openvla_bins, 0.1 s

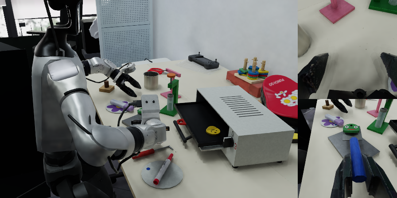R -3 70 872, -12 -10 99, 99 -7 11, 15. L -53 -35 1213, 79 61 9, -22 41 -88, 83. Camera 510, 0 -91 -42

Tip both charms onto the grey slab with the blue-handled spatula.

127 135 130 126 119 124 0 128 128 128 128 128 128 255
